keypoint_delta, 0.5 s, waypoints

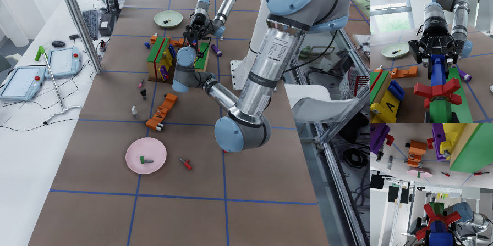R 52 768 1113, -19 18 -96, 98 8 -18, 26. L 35 784 1026, 11 55 83, 98 8 -18, 31. Camera 1026, 0 82 58, 100 0 0

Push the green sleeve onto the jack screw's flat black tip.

R498502492526501495474497505 L500500500470498505530503494
